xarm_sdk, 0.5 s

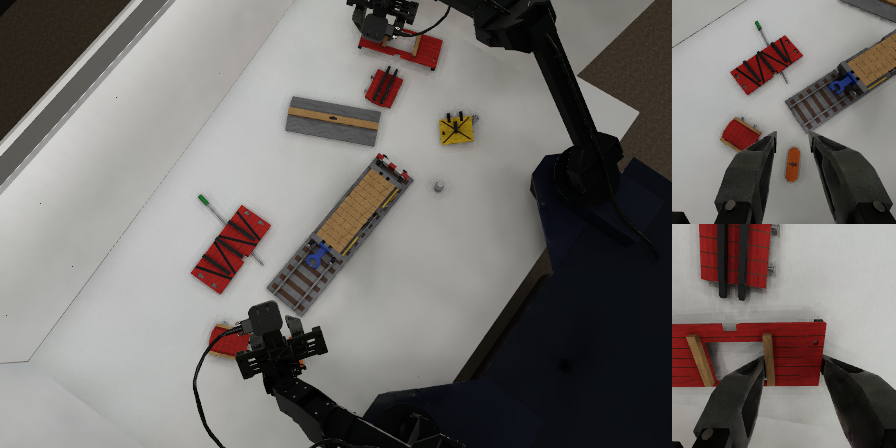R 534 -375 26, 1 18 -98, 94 34 7, 57. L 298 273 161, 47 -33 -82, -58 -81 0, 36. Camera 177 251 1280, 13 -17 -98, -80 -60 0
right.set_servo_cartesian([533.9, -375.3, 26.3, 175.7, -9.7, 110.7])
right.set_gripper_position(696)
left.set_servo_cartesian([297.9, 272.9, 161.2, -179.9, -35.0, -35.6])
left.set_gripper_position(446)

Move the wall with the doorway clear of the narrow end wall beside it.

right.set_servo_cartesian([533.9, -375.9, 21.6, 175.6, -9.5, 110.7])
right.set_gripper_position(184)
left.set_servo_cartesian([297.7, 272.9, 160.9, -180.0, -34.9, -35.6])
left.set_gripper_position(440)
